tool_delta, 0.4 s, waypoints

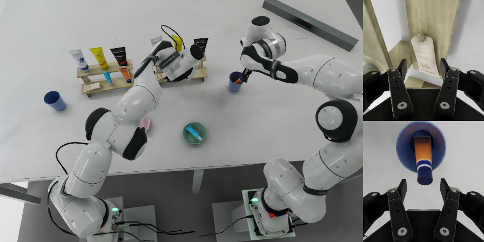R 316 1013 757, 6 100 -3, 50 0 87, 58. L -109 1057 817, -46 83 32, 11 41 -91, 54. Camera 1143, -2 89 45, 100 2 0

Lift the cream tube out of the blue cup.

R512503515500503498501 L503503455499500501499
